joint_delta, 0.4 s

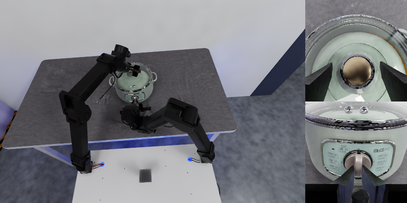R joints 65 119 58 34 59 23, 328 44 86, 97 4 -23, 5 -100 2, 10. L joints -28 118 115 -49 0 -1, 475 53 191, 54 -29 -79, -46 -89 1, 67. Camera -199 -40 860, 55 -2 -83, -7 -100 -3

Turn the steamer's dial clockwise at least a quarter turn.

R499501500504503515496 L498505507482498500501
